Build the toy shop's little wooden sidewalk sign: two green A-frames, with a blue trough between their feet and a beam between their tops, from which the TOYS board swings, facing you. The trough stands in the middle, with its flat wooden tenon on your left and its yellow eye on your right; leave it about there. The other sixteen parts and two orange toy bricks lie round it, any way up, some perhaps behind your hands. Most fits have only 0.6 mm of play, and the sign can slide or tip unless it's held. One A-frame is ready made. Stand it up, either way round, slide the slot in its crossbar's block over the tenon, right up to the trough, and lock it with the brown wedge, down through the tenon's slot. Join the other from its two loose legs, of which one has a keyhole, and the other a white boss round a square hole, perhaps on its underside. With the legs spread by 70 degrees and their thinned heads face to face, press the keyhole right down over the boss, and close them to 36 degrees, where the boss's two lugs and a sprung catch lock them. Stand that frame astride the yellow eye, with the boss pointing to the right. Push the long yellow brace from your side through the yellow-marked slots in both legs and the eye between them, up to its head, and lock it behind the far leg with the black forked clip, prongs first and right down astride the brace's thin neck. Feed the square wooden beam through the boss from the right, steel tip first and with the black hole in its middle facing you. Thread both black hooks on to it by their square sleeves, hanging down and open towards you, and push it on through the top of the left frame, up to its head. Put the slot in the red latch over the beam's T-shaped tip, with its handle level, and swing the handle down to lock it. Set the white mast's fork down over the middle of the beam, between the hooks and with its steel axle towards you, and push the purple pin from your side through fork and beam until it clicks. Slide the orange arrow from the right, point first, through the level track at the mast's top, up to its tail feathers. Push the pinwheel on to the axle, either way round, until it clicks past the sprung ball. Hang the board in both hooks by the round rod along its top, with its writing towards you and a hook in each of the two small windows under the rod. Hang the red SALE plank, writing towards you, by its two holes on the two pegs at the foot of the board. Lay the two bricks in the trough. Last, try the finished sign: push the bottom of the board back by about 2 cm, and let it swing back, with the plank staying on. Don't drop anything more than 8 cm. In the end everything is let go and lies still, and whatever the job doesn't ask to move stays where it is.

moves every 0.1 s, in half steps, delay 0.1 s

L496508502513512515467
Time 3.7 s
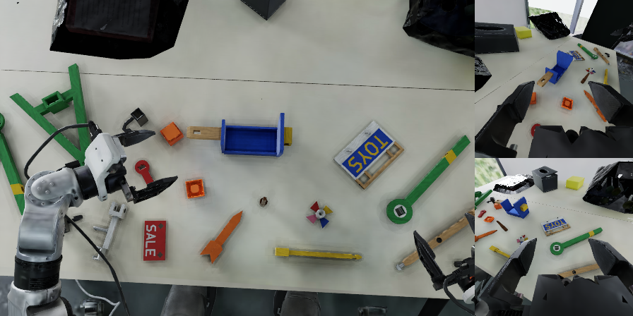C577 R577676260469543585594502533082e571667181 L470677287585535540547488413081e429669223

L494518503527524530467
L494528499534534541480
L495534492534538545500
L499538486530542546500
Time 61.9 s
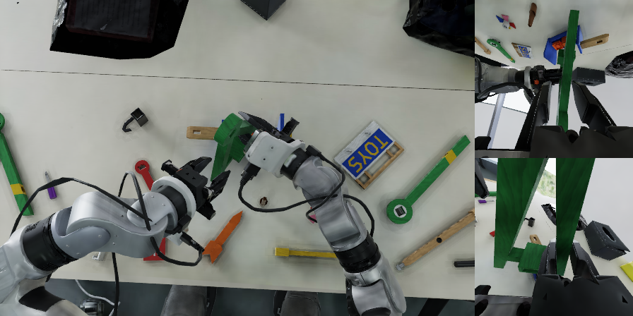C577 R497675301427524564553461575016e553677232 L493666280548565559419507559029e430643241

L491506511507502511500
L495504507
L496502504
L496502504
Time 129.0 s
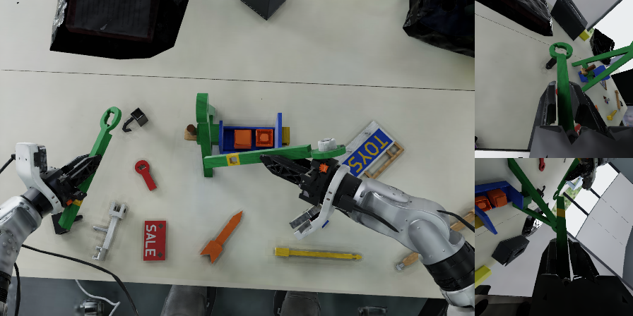C577 R509662281418530548448426457016e577649227 L441690288560542568574439473015e420650216

R520538494518494434490 L618452425502552452490
R530538499520496434490 L603450421500550450490
R536538501522496436490 L597452419499548444490
R543532506526496435490 L590452430499540438490e511550491
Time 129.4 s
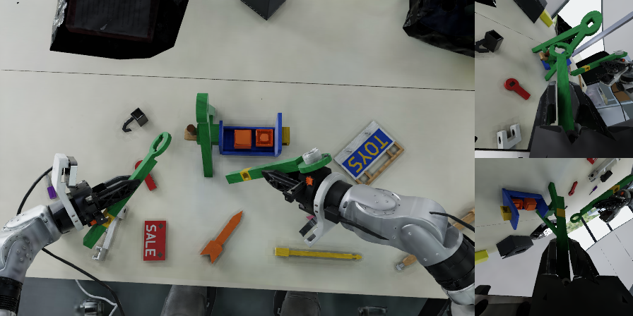C577 R513670278432557547427457446016e576644229 L460683276586522546544423454015e421654214

R547528512528496435490 L585454440498536436490e520564494
R552522516528496435490e491492513 L596452468504532435490
R554520517531496437490e491496513 L607450487509530437490
R554510521533494439490 L626450497505532443490
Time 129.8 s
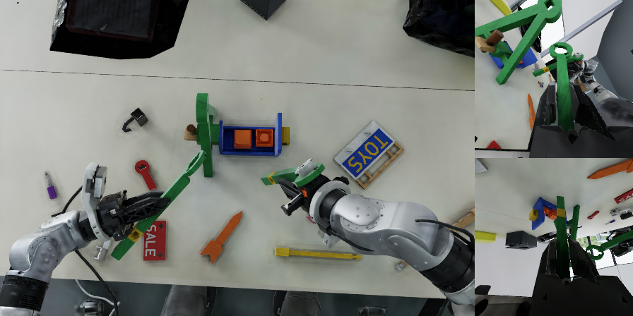C577 R520677278455573552422496438016e575642231 L476675269595486528504415447015e425664215

R557498527539494438490 L635450500504534451490
R540494523527498462490 L628456499503532466490
R522490518515502483490 L620462492502528474490
R510486517508504497490 L593480488501518488490e561536531
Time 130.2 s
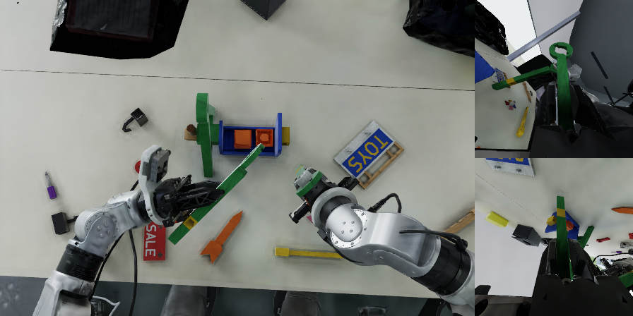C577 R528679279474575561430529435016e574641232 L498665271591460510472422445015e436676225

R505486516506504501490 L575490485499512494490e552530516
R503484516506504503490 L549494488500506498490
R503484516506504503490 L533490489502506498490
R503486512504504504490 L521486488504506496490
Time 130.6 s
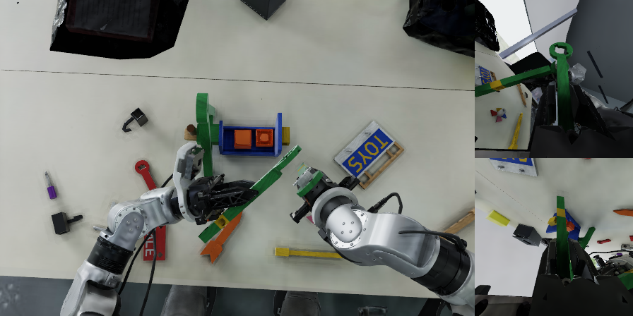C577 R528679280475574562430531435016e574641232 L508665270590458508468422447015e443680228

R503490510 L515486489504506496490
R501494506 L513486487503506494490
R500496502 L513486487501506494490
L513486487501506494490
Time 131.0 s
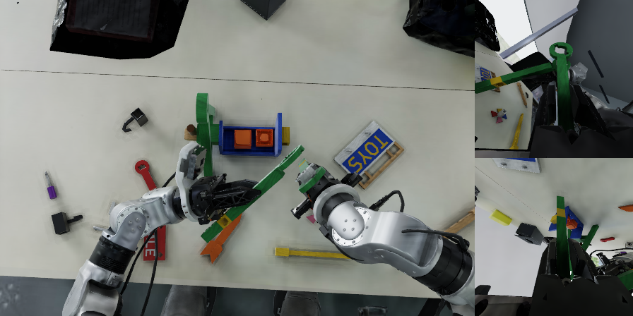C577 R528678281475573564429531437016e574641232 L509665270591458508468422446015e444680229

L513486487501508494490
L509488489502506496490
L505492493
L502494496
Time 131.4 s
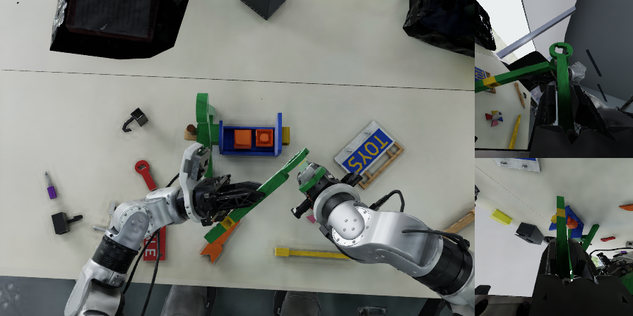C577 R528678281475573564429531437016e574641232 L510664269590457505466423446015e444680229

hold
hold
hold
L502502496498498498490
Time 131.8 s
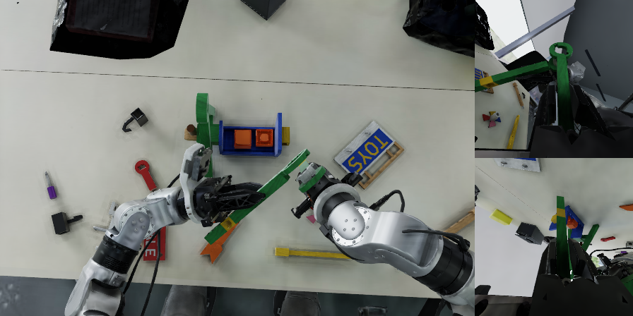C577 R528678281475573564429531437016e574641232 L510663269590456505465423447015e444681229

L501506492496496498490
L505508490
L509508489
L509504491
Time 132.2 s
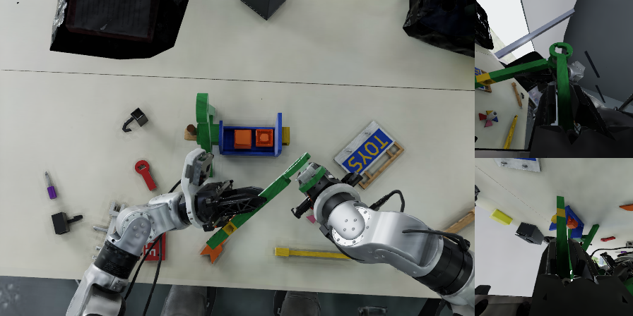C577 R528678281475573564429531437016e574641232 L511664267589455506465423447015e445682227

L507506493
L506508495
L508508495
L508508495
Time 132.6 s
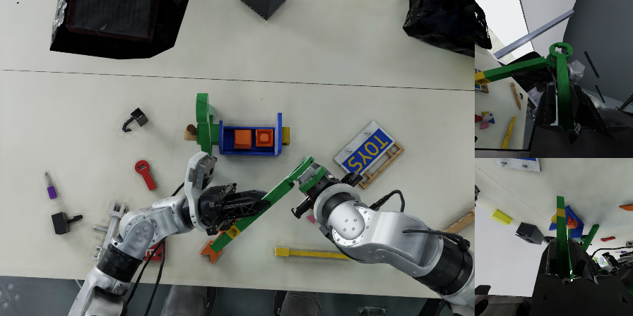C577 R528678281475573564429531437016e574641232 L512663266589454506464423447015e445682226

L507508493
L509510491
R498500500 L511512487
L511512487
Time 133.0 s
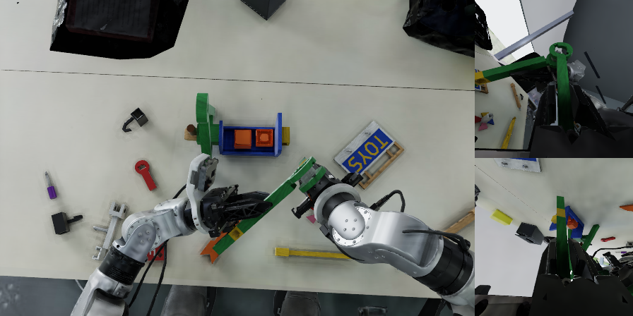C577 R529678281476573564429531437016e574641232 L513664266588454508465423447015e446683225

R496498502 L513512485498504504490
R496498502 L515512483498506504490
R494498503502500502490 L516514479498508504490
R494498503 L516516477499508506490
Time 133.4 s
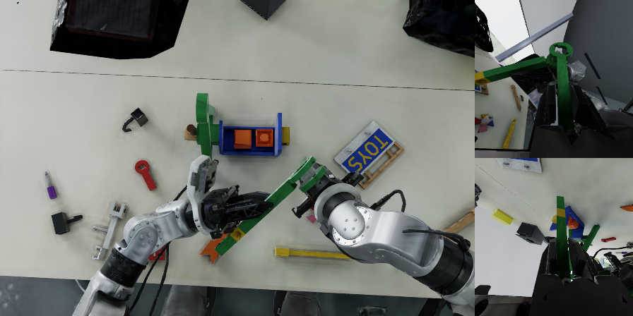C577 R529677281476573564429532438016e574641232 L513664266588453509465424446015e446683225

R492498503 L516516477499508506490
R492498503 L514514479499510506490
R492496503 L514514479497510506490
R492496501 L514514479497510506490
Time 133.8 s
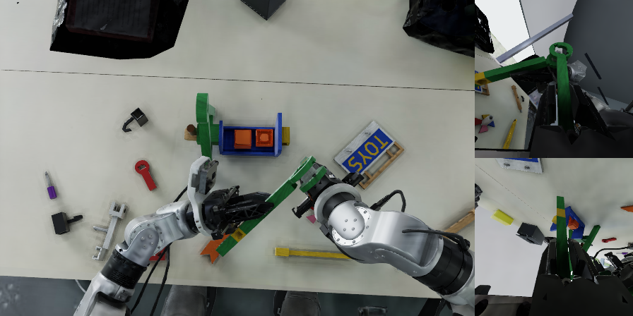C577 R529677281477573564429532438016e574641232 L513664266588453510466424445015e446683224

R492498501 L514512479497510506490
R492496501 L514514479497510506490
R492496503 L514512479496510504490
R492498503 L512512479496510504490
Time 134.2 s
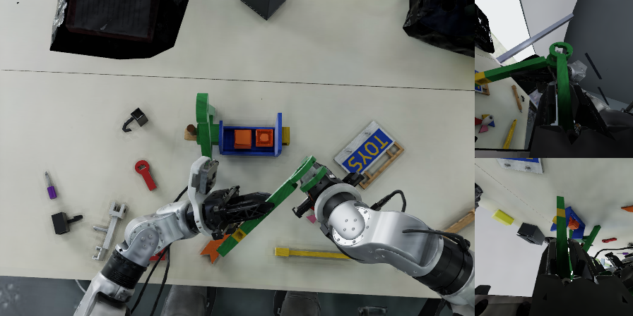C577 R529677282477573565428532438016e574641232 L514664266588454510466424445015e446683224

R492496503 L512514479497510506490
R490498501 L512514479497510506490
R492500499 L507510485498510504490
R494500499 L503506492498508502490
R494500499500498502490 L500506496498506502490
R496500500 L498504500
L496504502
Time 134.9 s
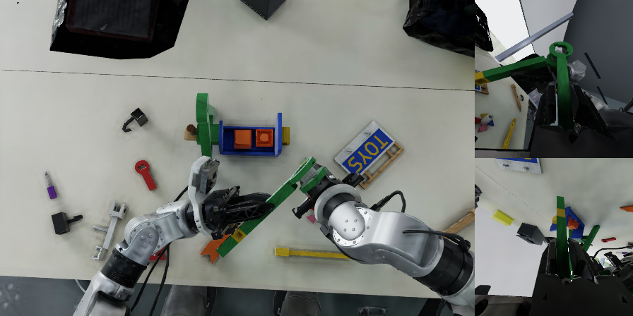C577 R529678281476573564428531438016e574641232 L514664265588454509465424446015e446683225

L493504507
L491504507
L493504507
L493504509
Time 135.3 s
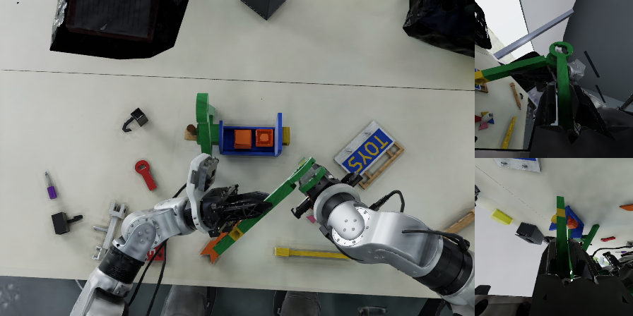C577 R528678281475573564429531437016e574641232 L513664266589454506464423447015e446682226

L495504507
L495504507
L496504504
L496506504
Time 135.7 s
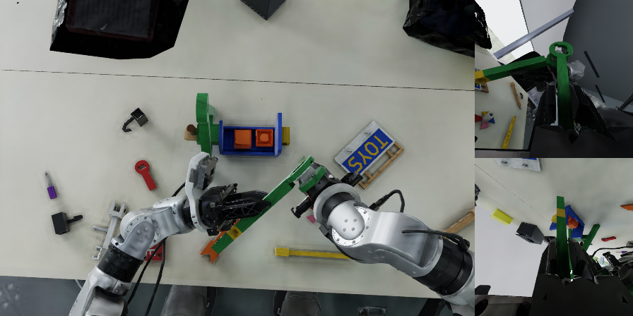C577 R528677282476572564428531438016e574641232 L512664266589455506464423447015e445682226

L496506504
L496504504
L498504502
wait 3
L500506502500500504490
L502510504
L499508506
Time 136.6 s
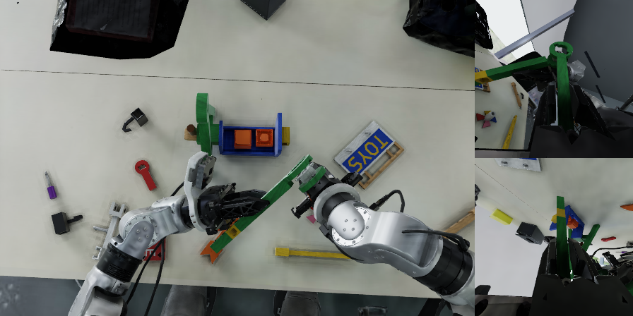C577 R528678282476572564429531438016e574641232 L512664267589455507465422447015e445682226

L499502506
L500498500
L504500498
L505500493
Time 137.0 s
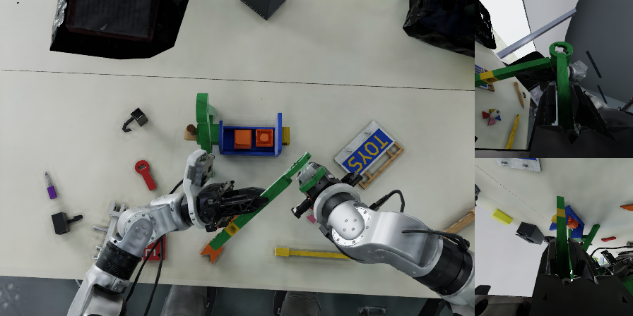C577 R528678282476573564429531438016e574641232 L512665268590457507466422447015e445682227

L507500491
L509500491
L509500491
L511500489500502502490
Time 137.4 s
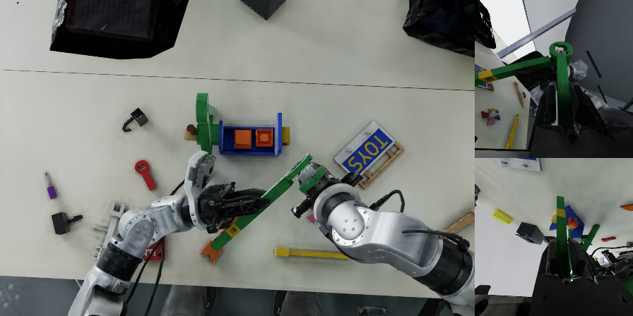C577 R528678282476573564429531438016e574641232 L512666267590457507466422447015e445682226

R498498500 L513502485
L511500487
L513502485
R496496502 L515502483
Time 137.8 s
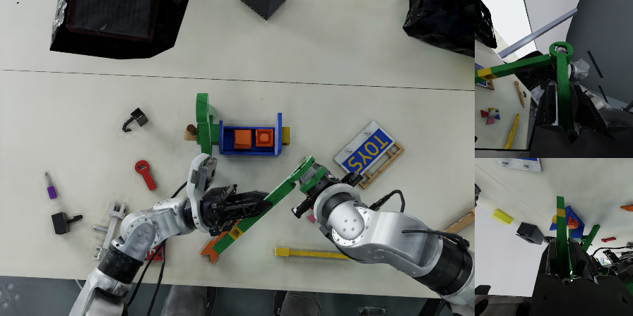C577 R529678282476573565429532438016e574641232 L513666266590457508468422447015e445682226

R496496502 L516504479500506502490
R494496503500500504490 L518506476500510504490
R494498501 L516506479500510504490
R494498501 L514504479500510502490
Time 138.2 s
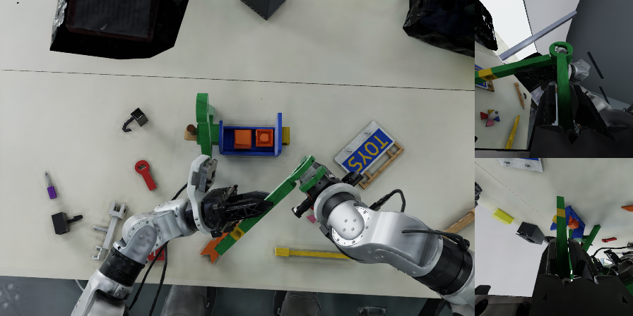C577 R529677282477572565429533438016e574641232 L513666266590457509468422446015e446683225

R494498501 L514504479500510502490
R494498503 L514502481500510502490
R494496503 L514502481500508502490
R494496503 L512502481500508502490
R494496501 L512502481500508502490
R494496503 L512502481500508502490
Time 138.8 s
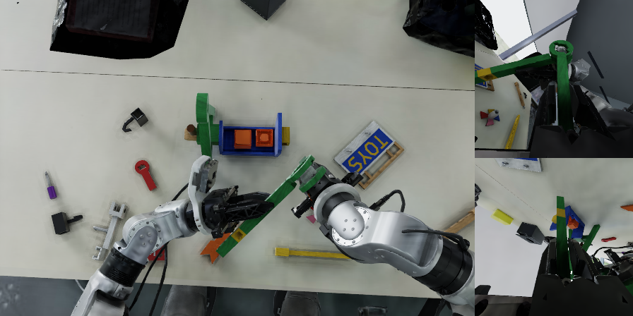C577 R529677282476573564429532438016e574641232 L514666266590457509468422446015e446683225

R496496502 L513502483500508502490
R496496502 L513502483500508502490
R496496502 L513502483500508502490
R498498500 L505500490500508500490
R498500500500500500490 L500498498500506500490
R500500498 L496494502500504498490
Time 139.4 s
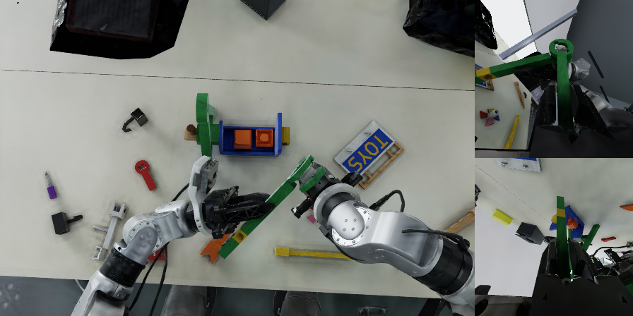C577 R528677281476573564428531438016e574641232 L514666266590457509468422446015e446683225

R500502500 L494494505
L493496507
L489494511
L489494511
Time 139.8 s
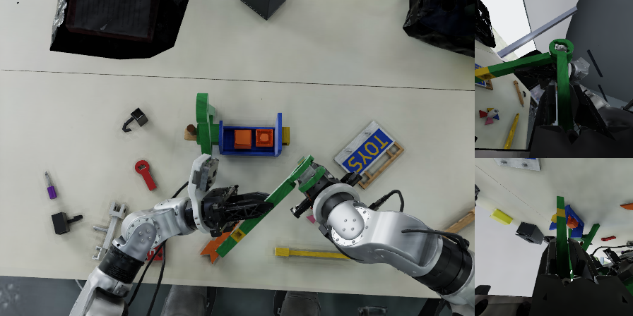C577 R528677282475572564428531438016e574641232 L513666266590458506467422447015e445682226

R504502498 L489496511
R504504498 L489494511
R504504500 L493494509
R504502500 L495494508
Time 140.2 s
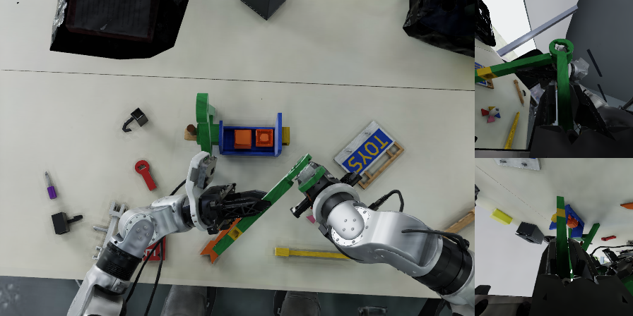C577 R528677282475572564428531438016e574641232 L512666266591458506467421448015e445682227

L495494507
L495494507
L496496504
L496498504
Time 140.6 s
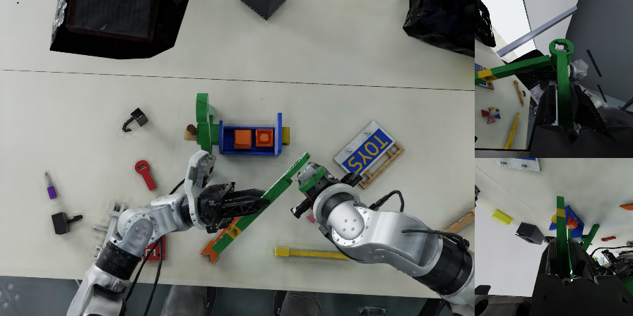C577 R528678281475573564428531438016e574641232 L512666267590458506467422448015e445682227

L498498502
hold
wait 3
L498498500502502502490
L496498502502506504490
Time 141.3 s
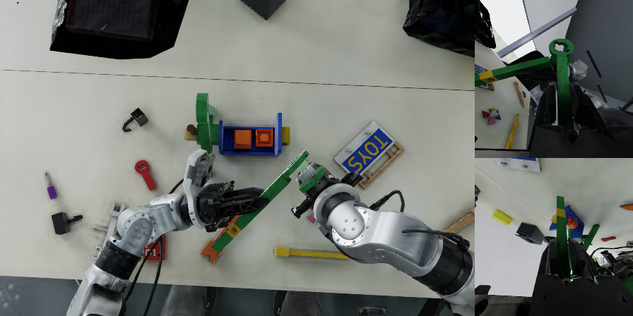C577 R528678281476573564428531438016e574641232 L512665267590457506467422447015e445681227

L500500498502506504490
L504504496
L507506491
L509506489
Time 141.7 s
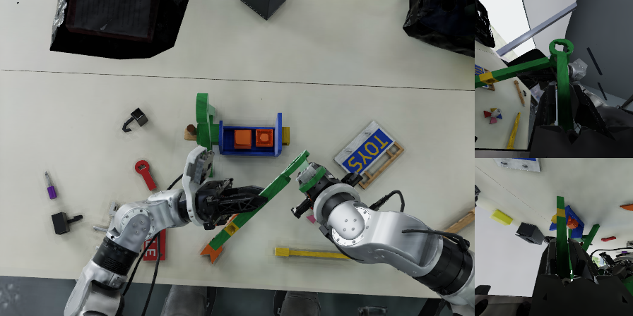C577 R528678281476573564428531438016e574641232 L511665268591458504467422447015e444681228

L511506489
L509506491
L511506489
R498498500 L513508485
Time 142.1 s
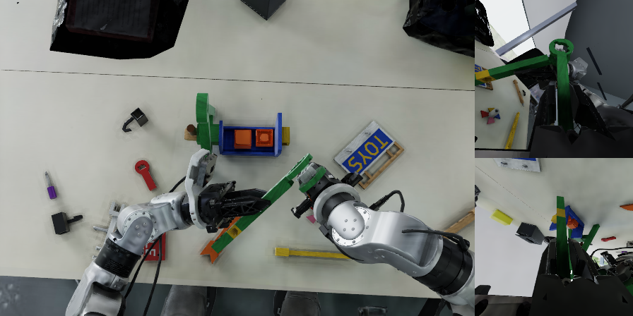C577 R528678281476573564428531438016e574641232 L512665266591458504466422447015e445681228

L511506487
L511508487500502502490
R496498500 L511508487498504504490
R496496502 L513510485498504504490
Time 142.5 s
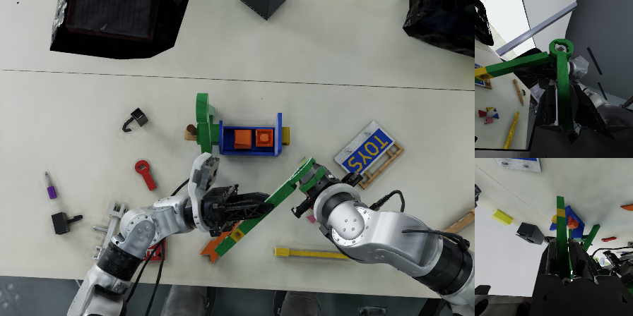C577 R529678281476573564428531438016e574641232 L514665265591459504467422447015e445682227

R496496502502500502490 L513510483498506504490
L509510487
L507510489
L507508491
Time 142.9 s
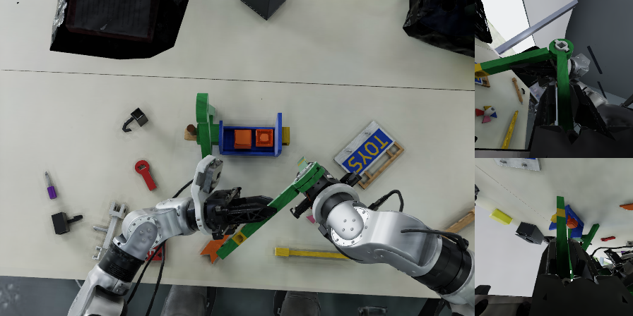C577 R528677281475573564429531437016e574641233 L515666264591459502467422447015e445682227

L505508492
L505508492
L505508492
L505508493
L506506495
L504504496
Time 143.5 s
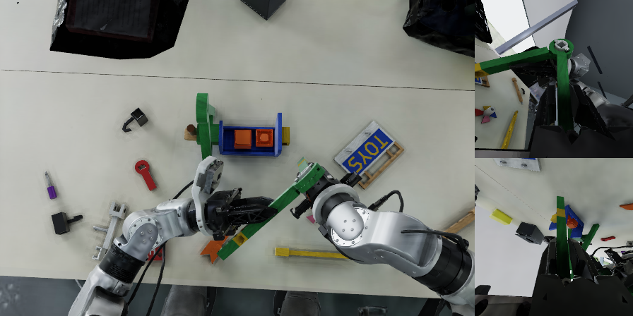C577 R528678281475573564428531437016e574641232 L515666264591459503467422447015e445682226

L502504496
L502504496
L502504498
hold
R494500499496498504490 L500502500500500500490
R492502495493496509490 L500502502502500498490
R487504491487496513490
R485502489483496518490 L500502502502500498490
R483502487482496520490 L500502504504500498490
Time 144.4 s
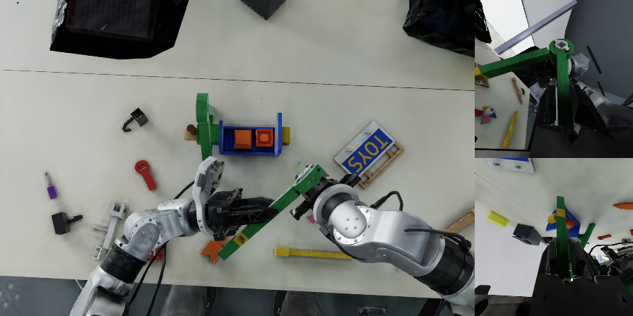C577 R527678280471575560428525435016e575641232 L515666263591458502466423447015e446682226

R483502485482496520490
R485500487484496520490 L500502504504500496490
R483498487482496520490 L500502502
R483498487482496520490 L500502502504500496490
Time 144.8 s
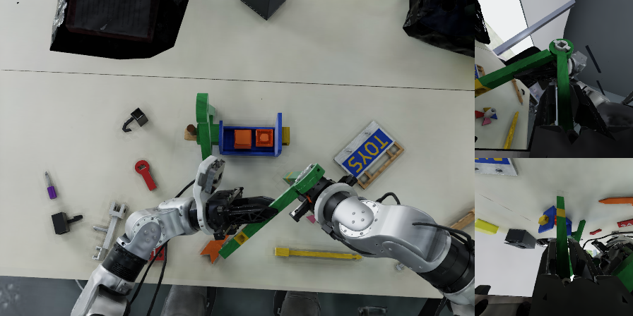C577 R524679278462577551428510431016e575641231 L515666264590457501465424446015e446682227

R483498485482496520490 L500502502
R485496485482496520490 L500502502504502496490
R485496485482496520490 L500502502504502496490
R487496487483496518490
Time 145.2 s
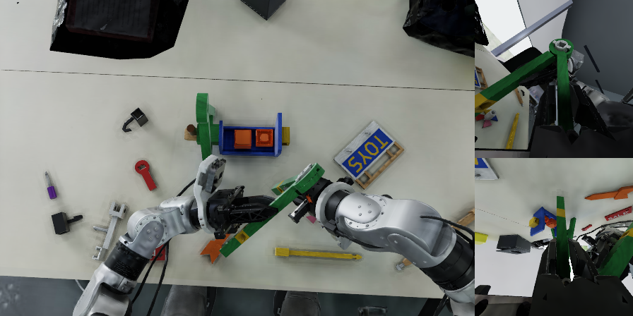C577 R522679275453577542429495429016e575642231 L515667264590455500463425445015e447683227

R487496487485496515490 L500502502504500498490
R489494489487496513490
R489494491487498513490 L500500502504500496490
R493496493491498511490
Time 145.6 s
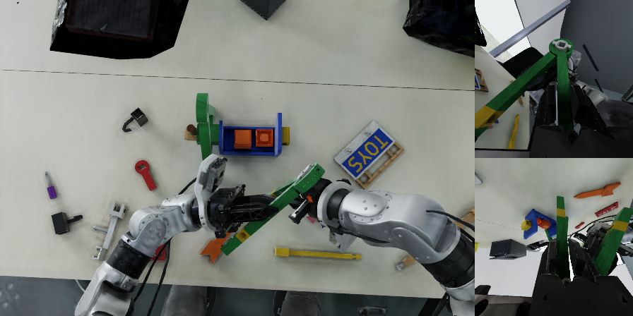C577 R520679273446577535432484429016e575642231 L515667264589454499462427443015e448683228

R496496496495500507490
R500498500500500500490 L498498504
R504500502 L497494506500496498490
R504500500502500498490 L495494507
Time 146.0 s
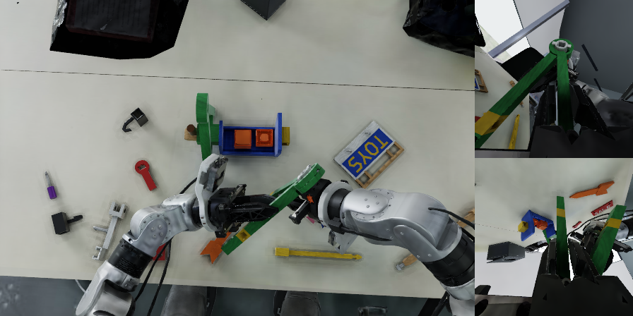C577 R519679272444576532432480429016e575642231 L516667264589454499461427443015e448683228

L495494507
L497496506
L497496506
L497496506
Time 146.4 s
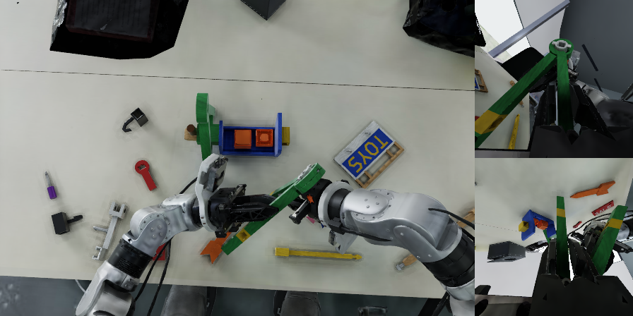C577 R519679272444576533432481429016e575642231 L516667264589454499461427443015e448683228

L495496507
L497498506
L497498506
L497498506
L496498504
L496498504
R502502500500500498514 L496498504
R502502500500500498511 L498500504
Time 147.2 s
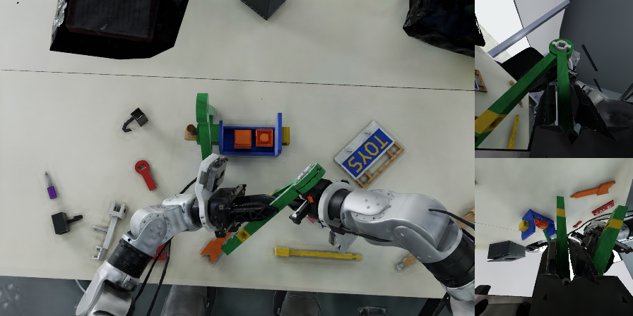C577 R519679272444576533432481429016e575642231 L515667265589454499461427444015e448683228

R502502500498500498509
R500506496 L501496494
R500506496 L501496494
R498506496 L501496494
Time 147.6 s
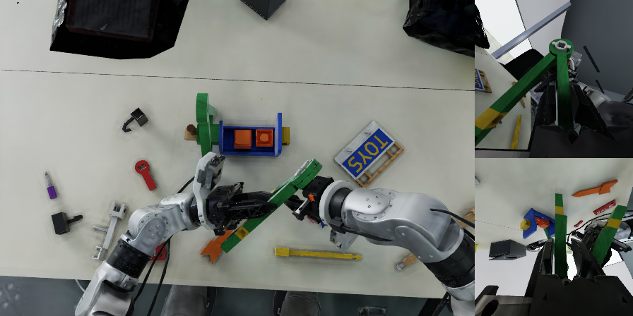C577 R520678273445576534432482429026e575642231 L515667266589454501463427443015e448683228

R498504498 L502498496
L502498496
L502498498
hold
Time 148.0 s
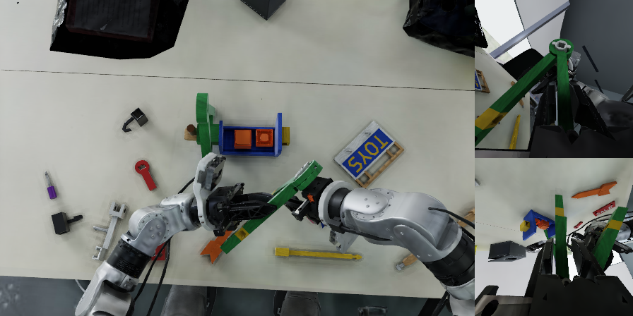C577 R520679273445577533432482429026e575642231 L515667265589454500462427443015e448683228

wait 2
R521490484
R541480468
R552470457
R544468454
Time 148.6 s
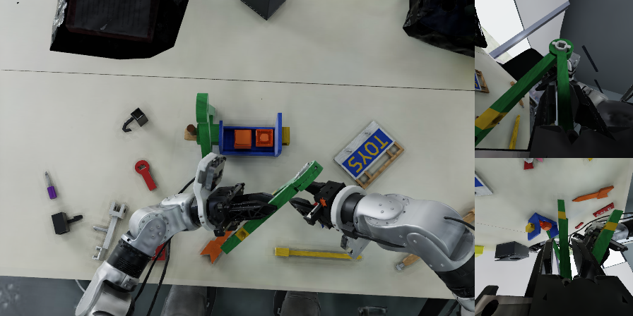C577 R525677270446577534430482431026e578640227 L515667265589454500462427443015e448683228

R524478472
R509490487
L487514491512488519490
L474528480523478536490
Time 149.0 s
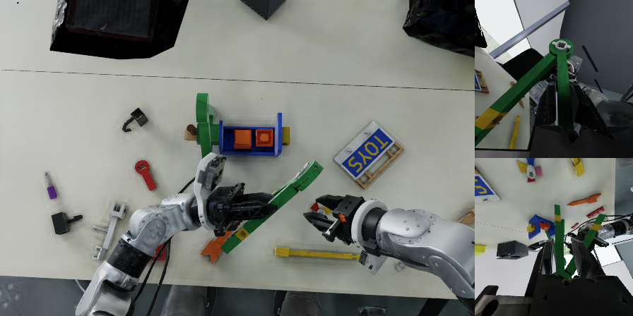C577 R529674265445577533432481429026e580636220 L515667265589455500463427443015e447682227

L464534475534470549490
L466530477539472551490
L468528479541474553490
L468528481541474553490
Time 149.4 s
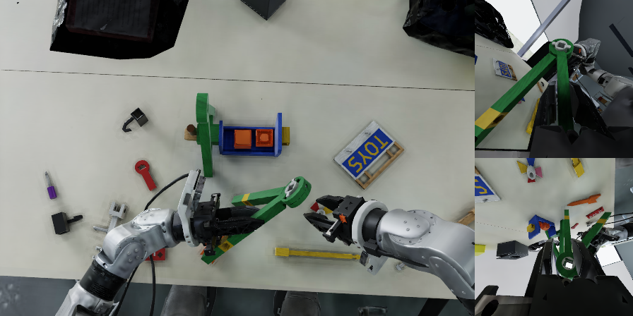C577 R529674265445577533432481429026e580636220 L509674260598481508493432427015e438680219

L470528483541476553490
L471528487541478555490
L471528492543480554490
L470528497545480554490
